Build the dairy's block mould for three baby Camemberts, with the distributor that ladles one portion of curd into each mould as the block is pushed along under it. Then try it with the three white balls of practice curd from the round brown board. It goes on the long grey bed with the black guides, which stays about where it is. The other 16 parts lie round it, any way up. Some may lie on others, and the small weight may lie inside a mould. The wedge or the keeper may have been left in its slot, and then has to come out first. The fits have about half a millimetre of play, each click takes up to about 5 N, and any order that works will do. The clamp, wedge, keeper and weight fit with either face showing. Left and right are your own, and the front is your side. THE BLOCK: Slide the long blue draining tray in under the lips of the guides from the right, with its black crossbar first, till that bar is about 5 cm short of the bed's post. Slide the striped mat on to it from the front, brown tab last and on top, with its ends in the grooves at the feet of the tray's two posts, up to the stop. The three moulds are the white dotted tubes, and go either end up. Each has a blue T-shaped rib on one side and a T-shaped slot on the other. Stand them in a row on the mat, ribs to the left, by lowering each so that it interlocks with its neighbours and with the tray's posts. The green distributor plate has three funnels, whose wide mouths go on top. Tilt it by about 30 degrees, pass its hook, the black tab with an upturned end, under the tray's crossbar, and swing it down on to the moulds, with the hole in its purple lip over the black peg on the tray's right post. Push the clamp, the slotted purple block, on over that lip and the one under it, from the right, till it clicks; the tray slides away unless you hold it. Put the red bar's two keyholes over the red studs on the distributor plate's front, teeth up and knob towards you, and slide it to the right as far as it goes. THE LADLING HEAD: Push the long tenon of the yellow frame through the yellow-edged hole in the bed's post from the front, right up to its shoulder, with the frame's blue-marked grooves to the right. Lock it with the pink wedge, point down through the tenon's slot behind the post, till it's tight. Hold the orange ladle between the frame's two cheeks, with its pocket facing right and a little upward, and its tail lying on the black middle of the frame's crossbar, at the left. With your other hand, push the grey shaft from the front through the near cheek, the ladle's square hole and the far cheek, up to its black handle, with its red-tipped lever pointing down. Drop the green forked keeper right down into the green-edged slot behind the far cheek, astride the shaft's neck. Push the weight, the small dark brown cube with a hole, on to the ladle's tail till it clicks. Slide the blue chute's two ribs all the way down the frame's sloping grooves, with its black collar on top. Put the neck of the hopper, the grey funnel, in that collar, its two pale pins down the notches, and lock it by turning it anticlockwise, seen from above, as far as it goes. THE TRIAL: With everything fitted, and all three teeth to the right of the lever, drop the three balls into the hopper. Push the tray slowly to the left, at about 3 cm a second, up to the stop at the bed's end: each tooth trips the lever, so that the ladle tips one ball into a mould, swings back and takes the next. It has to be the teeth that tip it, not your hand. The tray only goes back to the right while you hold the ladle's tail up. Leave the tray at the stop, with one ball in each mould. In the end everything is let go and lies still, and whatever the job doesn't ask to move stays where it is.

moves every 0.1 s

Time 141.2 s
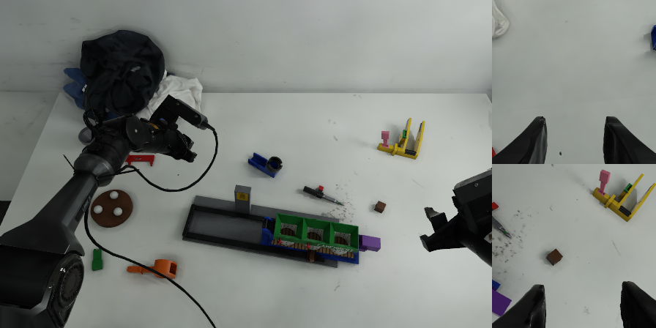C555 R584632321504566575591466526040 L465655376530576557581512442032

R507477481521520518500 L425528524501469493500
R506485480519518519500 L426535521500470493500
R505495480516515517500 L427543517499471493500
R503502481513513515500 L428547515498473494500
R502507484510510513500 L435544511499476495500
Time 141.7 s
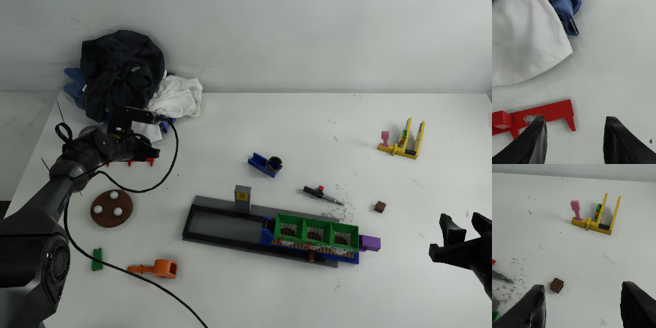C555 R586626312511547588599488494040 L434669383510576564598503481032

R502508487508508511500 L443540509499479496500
R502508490506505508500 L456531508500483497500
R501507492505504506500 L467525508500487498500
R501504495504502503500 L478520509501492499500
R500501497503502503500 L485517510501495500500
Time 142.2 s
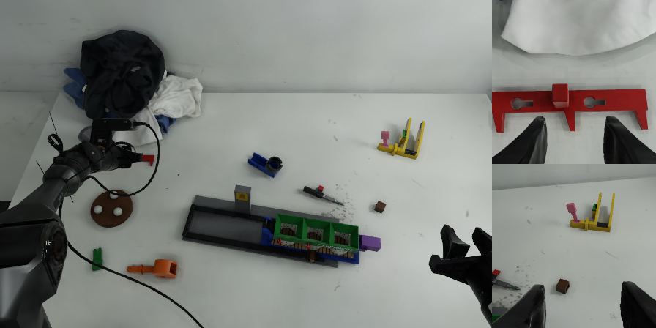C555 R587629309512543589599498487040 L420681385502577563600499499032

L490510510502497501500
L492504508502498501500
L493501507
L494500506
L494501505
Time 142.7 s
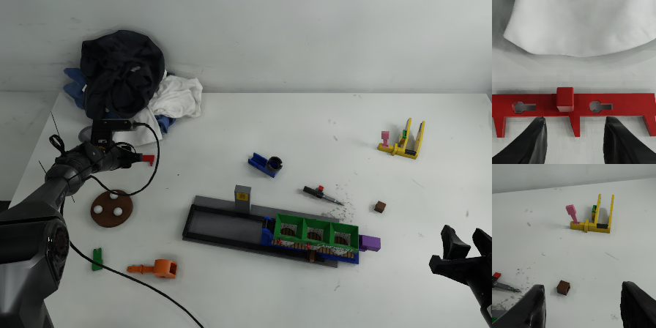C555 R587629308513542590599499486040 L420682386501577564600499500032

L494502505
L494501504
L496500503
L498500501
L499500501
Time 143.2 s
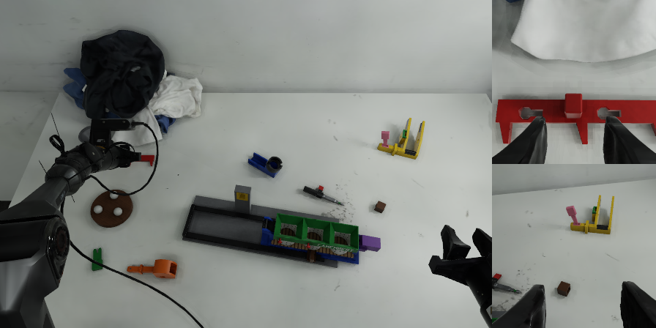C555 R587629308513542590599499486040 L418682387500576565600499501032

hold
hold
hold
hold
L500504502500500501500
L500508504499500502500
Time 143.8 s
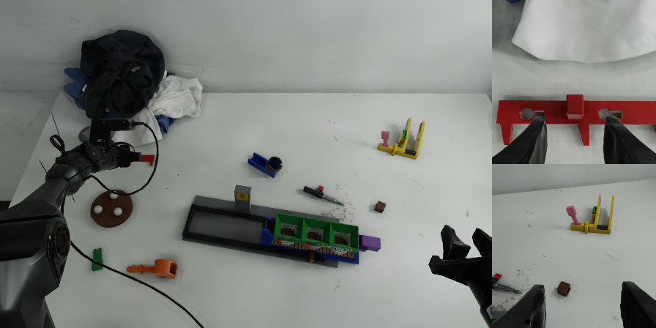C555 R587629308513542590599499486040 L418683387499576565600500502032

L500512508
L501513511
L502514513
L503514513
L504511511
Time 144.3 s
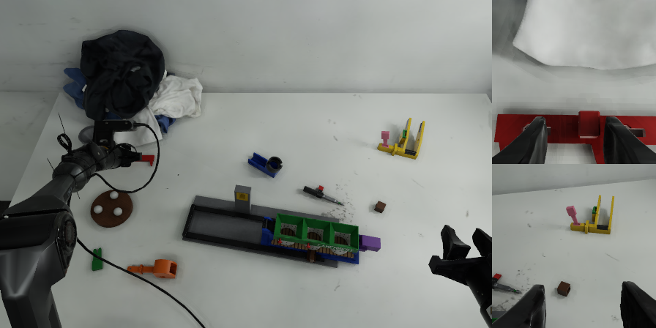C555 R587629308513542590599499486040 L416689391497577564600501502032

L505508508
L505504505
L505501503
L505500502
L506499502
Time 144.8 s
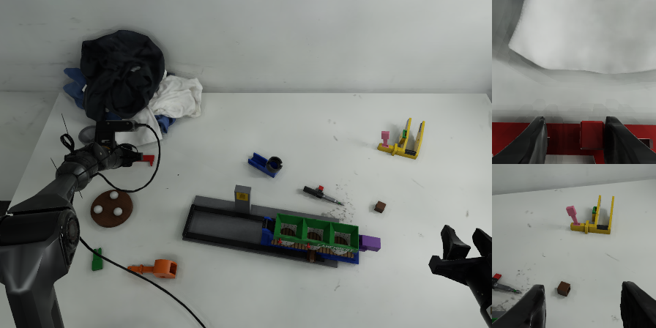C555 R587629308513542590599499486040 L416691393497577564600501502032

L506499502501501500473
L505500501501501500473
L503500500501501500486
L501501499500500500495
L501502499499500500495
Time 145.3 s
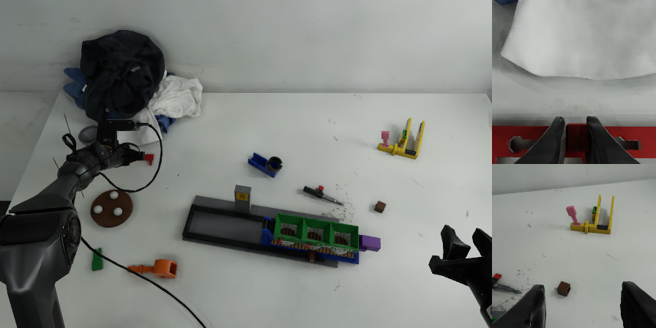C555 R587629308513542590599499486040 L417690394498576565600502502011

L500502499499500500495
L500501498
hold
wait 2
L499492499
L499483500
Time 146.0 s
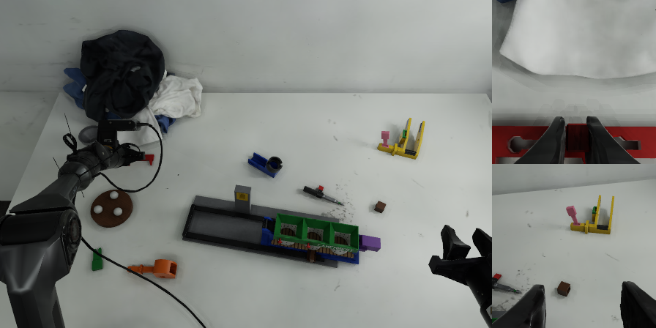C555 R587629308513542590599499486040 L417690393498577564600501502011

L499473500
L499463501
L508455501503503502490
L518453499503506504490
L537455495503514510490
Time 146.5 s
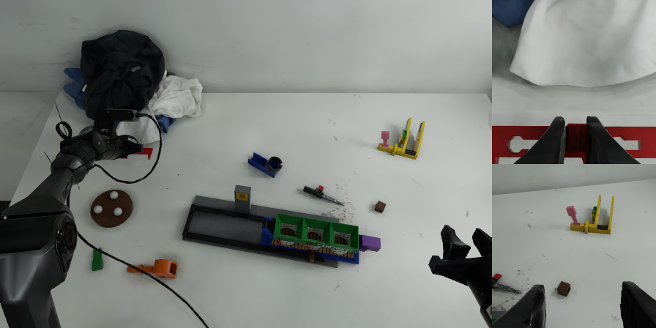C555 R587629308513542590599499486040 L420679392498577564600504497011

L554457491502521515490
L564459486503526518490
L566462482502528520490
L563464479503528521490
L561465478504528521490
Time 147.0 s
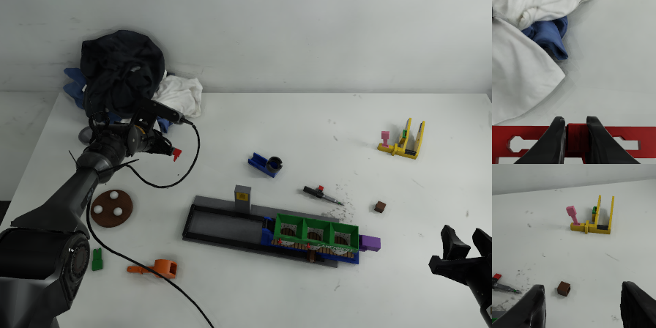C555 R587629308513542590599499486040 L446664387504575566589528463011

L557468476504527521490
L555471475504527521490
L553475473504526522490
L551478471505526522490
L548482469505526523490
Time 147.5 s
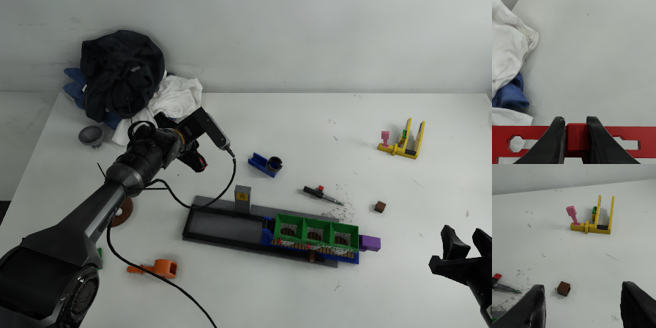C555 R587629308513542590599499486040 L467655377508574567561550438011

L546484468505526523490
L543488467504525523490
L541490467504525523490
L538494466505525523490
L536496465505524524490
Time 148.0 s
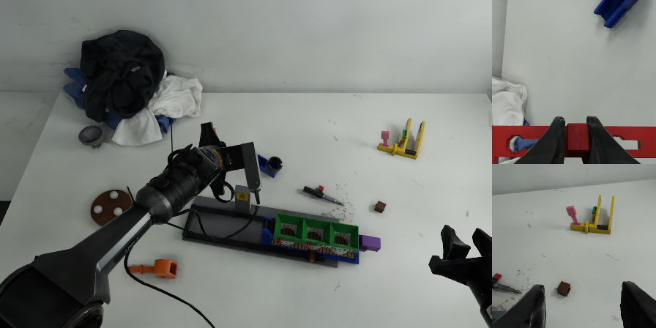C555 R587629308513542590599499486040 L487652363511573567512566426011

L533499464505524524490
L531500464505524524490
L528503464506524524490
L526505464506524524490
L523508465506523525490
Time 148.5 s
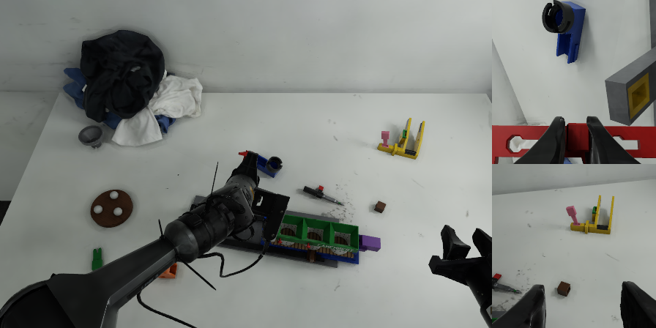C555 R587629308513542590599499486040 L501655348512573568465567434011

L522509466506523525490
L519512466506523525490
L518515467506523525490
L516517467506523525490
L516519468507522525490
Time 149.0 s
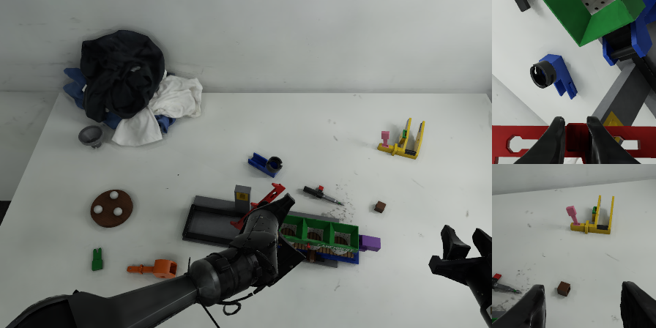C555 R587629308513542590599499486040 L510661333512571569426553458012

L514523469507522526490
L513526470507522527490
L512528470507522527490
L512528471508522526490
L511526474508521524490
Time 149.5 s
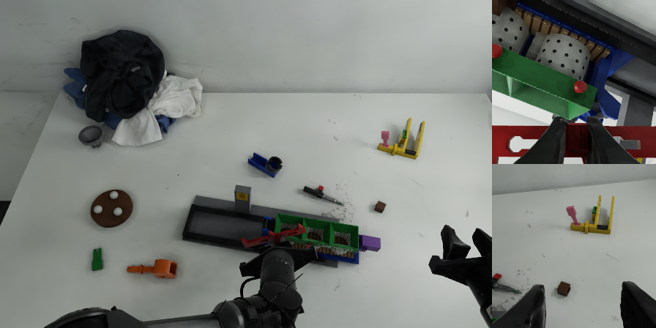C555 R587629308513542590599499486040 L517671320512569571404527490012

L510523476508519522490
L509519481507516519490
L507516484507514517490
L506513494506511513490
L505510502505509511490
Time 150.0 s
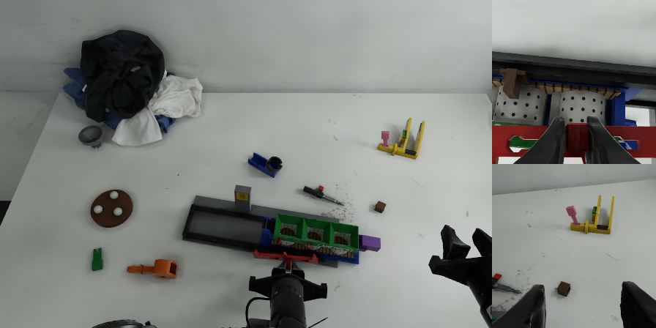C555 R587629308513542590599499486040 L521679312513567573401506513012

L503506512503505507490
L503502517502503505490
L504499519502501502490
L503498519
L501499513
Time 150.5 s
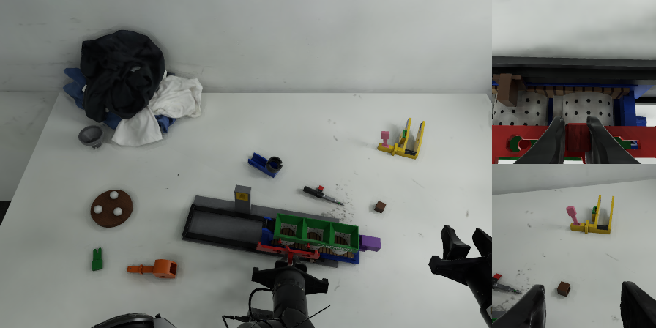C555 R587629308513542590599499486040 L522680316513566574401501516012

L501499509
L500499506
L501499505
L501499505
L500499504
L500499504
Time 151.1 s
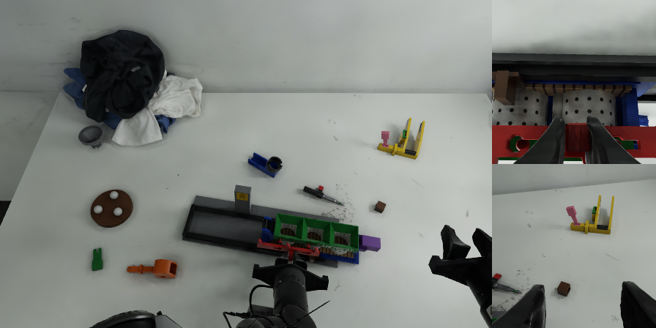C555 R587629308513542590599499486040 L523680318513566574401501516012

L500499502
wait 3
L499499501
L499499502500501500490
L499499502
hold
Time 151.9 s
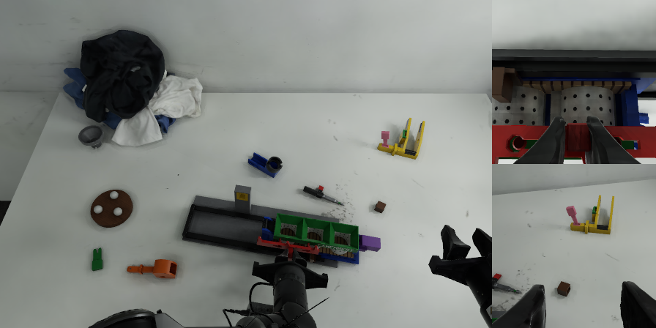C555 R587629308513542590599499486040 L522680319513565575401500517012

hold
hold
hold
hold
hold
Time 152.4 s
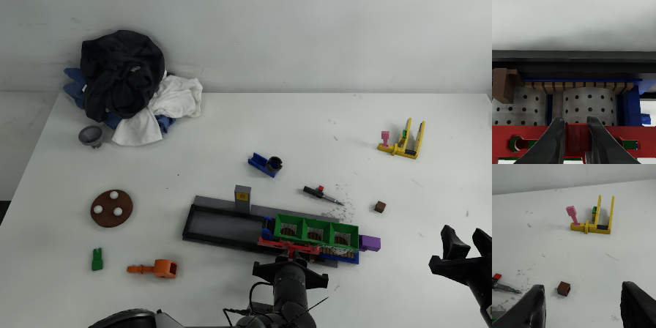C555 R587629308513542590599499486040 L523680319513566574402500518012

hold
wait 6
L500501502
L501501503
L501501504
L501501504
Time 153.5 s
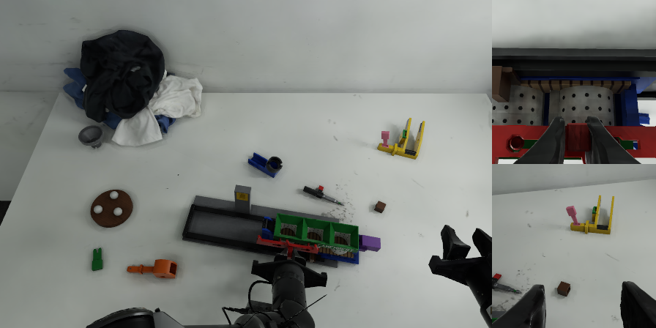C555 R587629308513542590599499486040 L522680319513566574402501517012

L502501504
L503501504
L503501505
L502501505
L502501505
